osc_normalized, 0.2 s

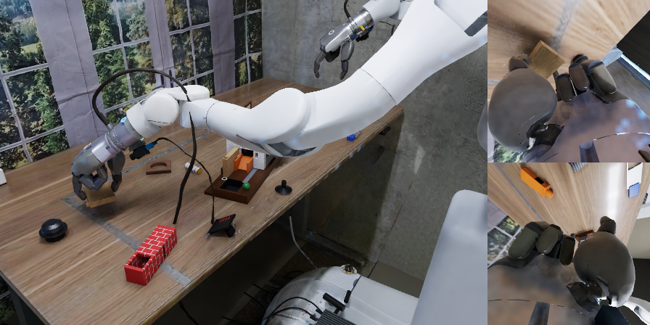R 450 -359 196, -1 1 -100, -94 -33 0, 68, tips -78 -121 231, -78 -203 231, -38 -144 129, -10 -143 128, 2 -156 117. L 668 442 52, -1 0 -100, 41 91 -1, 57, tips -71 131 224, -71 201 225, -30 148 125, -9 148 127, 6 160 114. Camera -58 863 550, 51 -71 -48, -81 -58 0

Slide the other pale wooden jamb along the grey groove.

[0.000, 0.000, 0.000, 0.000, 0.000, 0.000, -0.47, 0.000, 0.000, 0.000, 0.000, 0.000, 0.000, 0.000, 0.000, 0.000, 0.000, 0.000, 0.000, 0.000, 0.000, 0.000, 0.004, 0.001, 0.015, 0.003, -0.009, -0.001, 0.12, 0.000, 0.000, 0.000, 0.000, 0.000, 0.000, 0.000, 0.000, 0.000, 0.000, 0.000, 0.000, 0.000, 0.000, 0.000]
